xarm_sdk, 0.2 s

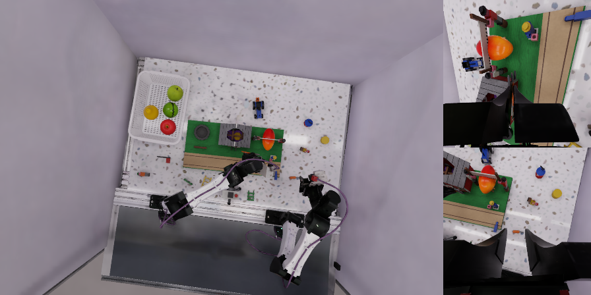R 233 -320 219, 77 20 -61, 24 -97 -1, 34. L 306 -89 122, 41 -52 -75, -90 -6 -44, 4. Camera 274 52 1429, 4 1 -100, 13 -99 -1
right.set_servo_cartesian([232.9, -320.1, 219.3, -179.0, -52.3, 13.2])
right.set_gripper_position(336)
left.set_servo_cartesian([305.7, -89.3, 122.2, -149.7, -29.2, -101.9])
left.set_gripper_position(41)

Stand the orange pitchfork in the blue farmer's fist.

right.set_servo_cartesian([295.6, -261.4, 228.5, -176.5, -68.4, 21.8])
left.set_servo_cartesian([319.6, -81.5, 188.2, -149.0, -54.0, -102.8])
left.set_gripper_position(0)
